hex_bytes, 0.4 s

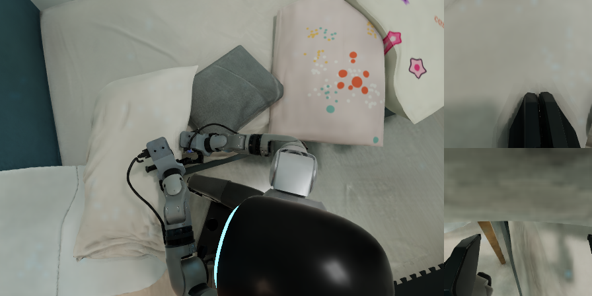R -139 723 225, -87 50 3, 0 -6 100, 78. L -169 613 195, -34 43 84, 93 0 38, 0. Camera 1261, 0 95 30, 100 0 0

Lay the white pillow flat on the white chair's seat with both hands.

8357F67F17FC7FD8620097CF80B824800800800FFF
